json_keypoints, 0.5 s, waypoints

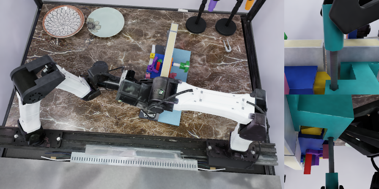R 183 -38 233, 70 7 -71, -11 99 0, 12. L 193 -29 146, -16 -99 -2, -99 16 1, 15. Camera -156 -26 926, 39 1 -92, 6 -100 2
{"right": {"points": [98.7, -47.0, 318.3, 184.3, -54.1, 233.0, 180.9, -22.1, 233.0]}, "left": {"points": [211.6, 89.4, 148.1, 175.1, -26.2, 146.0, 209.9, -31.9, 145.8]}}

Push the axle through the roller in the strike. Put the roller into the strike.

{"right": {"points": [98.0, -49.7, 318.7, 183.2, -50.7, 233.7, 181.1, -30.6, 233.7]}, "left": {"points": [211.5, 89.8, 148.1, 182.6, -27.1, 146.0, 202.3, -30.2, 145.8]}}
